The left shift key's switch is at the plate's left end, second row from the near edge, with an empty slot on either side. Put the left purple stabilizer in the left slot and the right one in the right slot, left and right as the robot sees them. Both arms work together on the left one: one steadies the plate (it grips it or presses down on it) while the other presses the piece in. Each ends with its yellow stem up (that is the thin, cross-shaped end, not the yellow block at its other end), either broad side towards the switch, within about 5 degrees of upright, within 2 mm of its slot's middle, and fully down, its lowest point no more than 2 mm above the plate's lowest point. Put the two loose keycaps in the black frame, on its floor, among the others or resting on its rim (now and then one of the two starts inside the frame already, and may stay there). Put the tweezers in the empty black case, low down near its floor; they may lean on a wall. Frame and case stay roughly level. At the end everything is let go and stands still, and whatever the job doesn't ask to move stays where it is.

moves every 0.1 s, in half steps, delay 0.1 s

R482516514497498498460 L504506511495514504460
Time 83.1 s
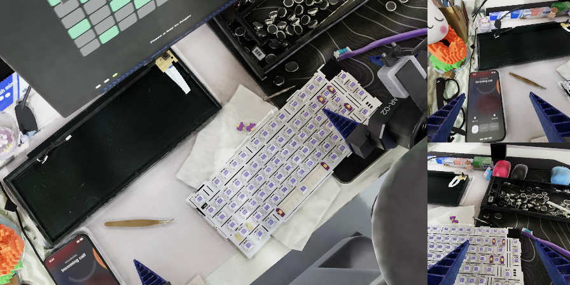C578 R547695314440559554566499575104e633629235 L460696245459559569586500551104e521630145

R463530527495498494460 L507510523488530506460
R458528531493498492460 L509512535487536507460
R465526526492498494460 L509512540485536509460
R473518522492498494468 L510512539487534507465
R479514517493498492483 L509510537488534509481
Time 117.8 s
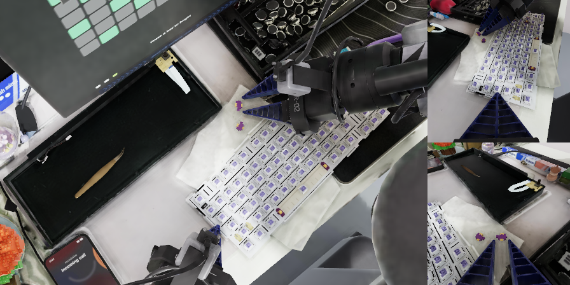C578 R510714311414550495494500600022e620631311 L501707264536556575590500456000e453628162

hold
hold
hold
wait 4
R499500502500504500500
R495500504500506500500
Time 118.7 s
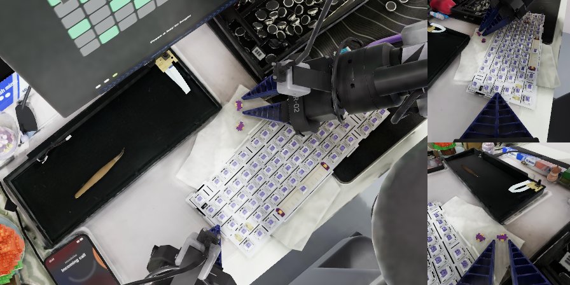C578 R510714311414550496495500600022e620631311 L501707264536556575590500456000e453628162

R494500501
hold
hold
hold
hold
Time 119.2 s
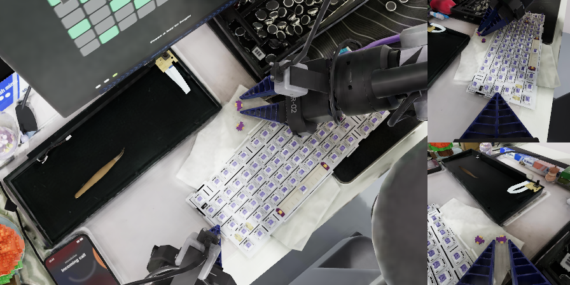C578 R509714311413550497497500600022e620632309 L501707264536556575590500456000e453628162

hold
hold
hold
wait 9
R500500500500500500477
R500500500500500500477
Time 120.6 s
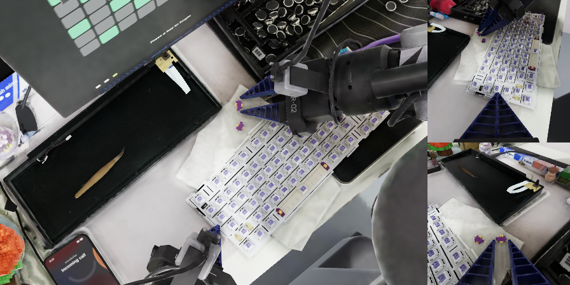C578 R509714311413550497497500600017e620632310 L501707264536556575590500456000e453628162

R500500500500500500489
R500500500500500500489
R500500500500500500489
R501490498486502489490 L500504500
R501482498474504478490 L502510501
R499472494474502475490 L502512501
R498468483471502475490 L502508501
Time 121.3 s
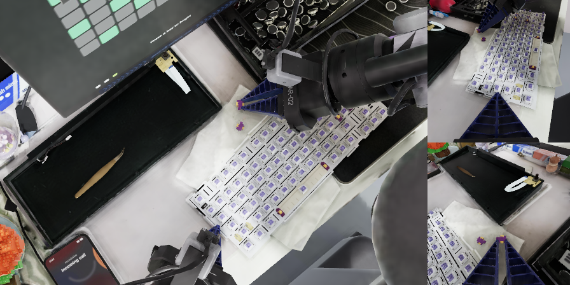C578 R509712311419558493500513599012e616625318 L501708264536556575590500457000e453629163

R499474472471502475490 L500506503
R500478464474500475490 L500506503501502498500
R500482457472502473490 L500506503
R501482460472502473490 L499506502
R500486457471502475490 L500504503
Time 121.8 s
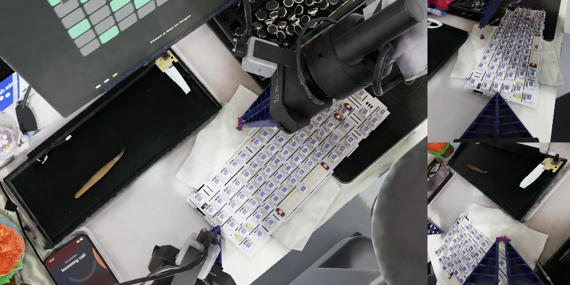C578 R509706301434572477510539591012e601608331 L501710264537556574590499456000e453630164

R499486459474502475490 L500504503
R503492464477504474490e445470508 L500506503
R506494467478506476490e501518498 L500506503
R505494461476522476490 L500506503
R500494467485530481490 L500504503
